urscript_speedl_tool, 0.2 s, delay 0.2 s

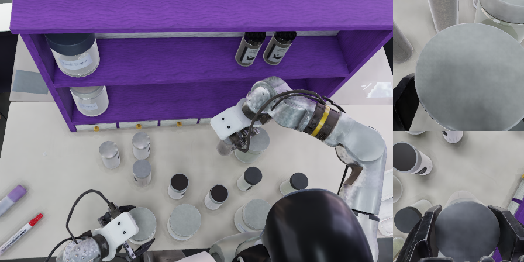R 170 695 291, -24 95 -17, -53 2 85, 42. L -18 794 109, 68 58 46, 57 0 -82, 81. Camera 859, 12 91 40, 99 -13 0

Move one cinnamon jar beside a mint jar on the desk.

speedl(in_tool([-0.013, -0.002, -0.019, -0.04, 0.03, 0.21]), a=5) # right
rq_move(255) # right
speedl(in_tool([-0.001, -0.001, -0.001, 0.00, 0.00, 0.00]), a=5) # left
rq_move(0) # left
